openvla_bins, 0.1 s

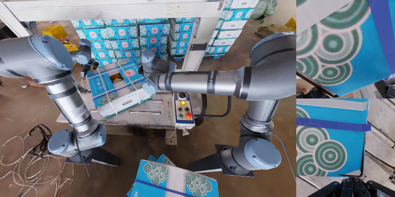R 21 -74 826, 7 50 87, 83 -51 22, 0. L -562 -199 950, -38 63 67, 1 73 -68, 88. Camera 757, -4 -60 -80

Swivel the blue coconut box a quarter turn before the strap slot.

128 128 128 128 128 128 0 128 129 127 128 128 126 255
